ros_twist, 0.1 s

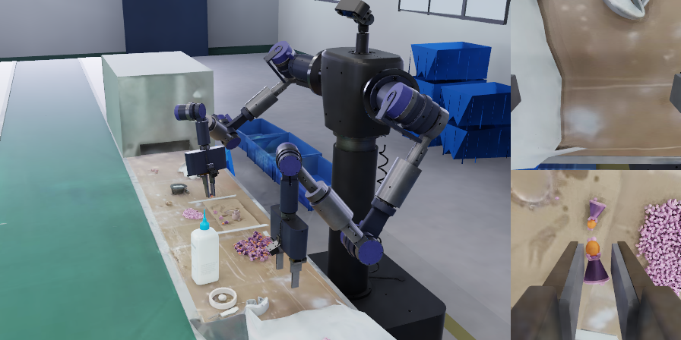R 430 -207 74, -5 17 -98, 96 26 0, 15. L 412 475 105, 0 -1 -100, 2 -100 1, 90. Camera 944 1675 877, -32 -88 -34, -94 35 0

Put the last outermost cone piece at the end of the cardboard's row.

right_twist: {linear: {x: -0.016, y: -0.043, z: -0.137}, angular: {x: 0.02, y: -0.01, z: 0.00}}
right_gripper: {position: 0.000}
left_twist: {linear: {x: 0.000, y: 0.000, z: 0.000}, angular: {x: 0.00, y: 0.00, z: 0.00}}
left_gripper: {position: 0.090}
